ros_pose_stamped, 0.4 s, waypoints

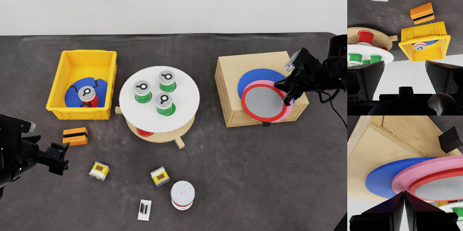R 468 -298 120, 44 48 -76, -74 67 0, 0. L 258 264 202, 69 -19 -70, 28 96 2, 64. Camera 6 -3 734, 51 0 -86, -1 -100 -1
right_pose: {position: {x: 0.4679, y: -0.2977, z: 0.1196}, orientation: {x: -0.378, y: 0.859, z: 0.140, w: 0.316}}
right_gripper: {position: 0.0000}
left_pose: {position: {x: 0.2583, y: 0.2639, z: 0.2021}, orientation: {x: 0.135, y: 0.912, z: -0.048, w: 0.383}}
left_gripper: {position: 0.0641}

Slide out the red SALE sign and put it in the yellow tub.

right_pose: {position: {x: 0.4574, y: -0.2900, z: 0.1186}, orientation: {x: -0.376, y: 0.860, z: 0.138, w: 0.315}}
left_pose: {position: {x: 0.2734, y: 0.2036, z: 0.1889}, orientation: {x: 0.275, y: 0.857, z: -0.027, w: 0.436}}
left_gripper: {position: 0.0539}
